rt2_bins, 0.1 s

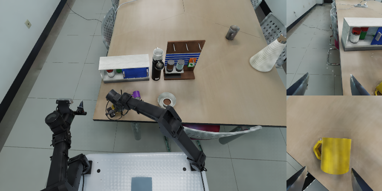R 319 139 44, 23 32 -92, 54 -83 -15, 65. L 313 347 178, 96 -8 -26, -8 -100 0, 63. Camera -88 -31 921, 50 0 -87, -3 -100 -2

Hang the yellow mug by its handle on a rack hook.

0 129 129 125 128 128 128 70 128 128 128 128 128 128 69
